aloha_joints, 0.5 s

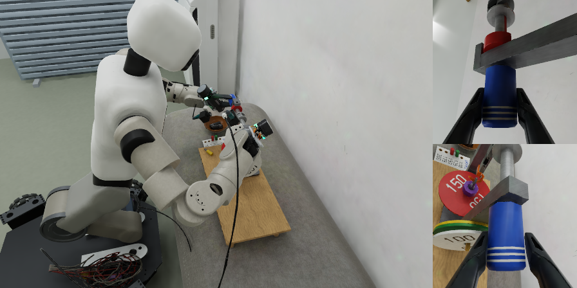R joints -54 -54 41 -16 31 44 23, 305 -93 261, 38 74 -55, 86 -5 51, 32. L joints -32 35 -27 14 59 44 -34, 318 124 259, 48 -80 36, 56 -3 -83, 28. Camera 41 -712 827, 19 73 -66, 97 -25 0
[-0.564, 0.615, -0.465, 0.244, 1.027, 0.767, -0.597, 0.62, -0.949, -0.938, 0.721, -0.282, 0.541, 0.772, 0.404, 0.70]

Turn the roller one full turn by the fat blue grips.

[-0.562, 0.614, -0.464, 0.243, 1.028, 0.768, -0.595, 0.00, -0.949, -0.938, 0.721, -0.281, 0.541, 0.773, 0.403, 0.00]
